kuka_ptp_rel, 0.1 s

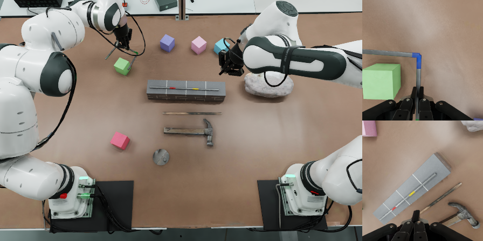R joints 43 -6 -7 -132 22 138 67, 415 -152 260, 3 34 -94, -69 -67 -27, 0. L joints -24 41 7 -84 -6 124 -78, 682 307 100, 0 0 -100, 88 -48 0, 7. Camera -87 20 1037, 35 0 -94, -1 -100 -1

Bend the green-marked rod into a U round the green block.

R: PTP_REL {A1 0.00, A2 0.00, A3 0.00, A4 0.00, A5 -0.05, A6 0.00, A7 0.02}
R: GRIP(0.0)
L: PTP_REL {A1 0.09, A2 0.86, A3 -0.13, A4 -0.34, A5 -0.08, A6 1.22, A7 0.07}
L: GRIP(0.0)
